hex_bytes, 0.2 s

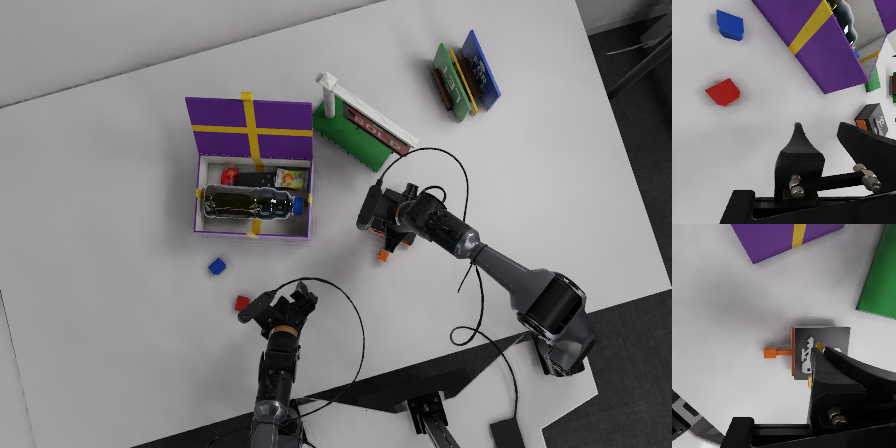R 102 1382 154, -20 98 8, 37 0 93, 9. L -98 1398 -1, 6 81 59, 72 -44 53, 48. Camera 1470, -1 99 10, 100 1 0

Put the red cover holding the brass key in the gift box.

800800800800800800FFF8837347F28FE7F969883C
